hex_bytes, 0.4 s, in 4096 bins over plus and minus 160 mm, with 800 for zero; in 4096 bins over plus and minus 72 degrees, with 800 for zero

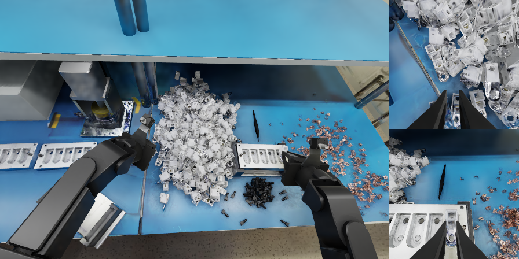R 307 468 200, -2 57 82, 100 1 2, 12. L -93 514 238, 35 76 55, 85 0 -53, 16. Camera 553, 7 86 51, 100 -8 0

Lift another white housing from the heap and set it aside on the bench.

7CB808828800800800F28800800800800800800D78
